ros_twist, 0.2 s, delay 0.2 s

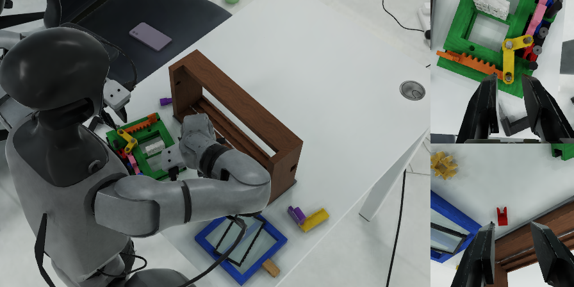R 241 -73 61, 14 -7 -99, 66 75 3, 36. L 186 164 72, 2 -49 -87, -100 -4 0, 24. Camera -168 -475 1054, 40 38 -84, 69 -72 0

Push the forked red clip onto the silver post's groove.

right_twist: {linear: {x: 0.009, y: -0.023, z: -0.007}, angular: {x: -0.09, y: -0.07, z: 0.05}}
right_gripper: {position: 0.037}
left_twist: {linear: {x: 0.000, y: 0.000, z: 0.000}, angular: {x: 0.00, y: 0.00, z: 0.00}}
left_gripper: {position: 0.025}
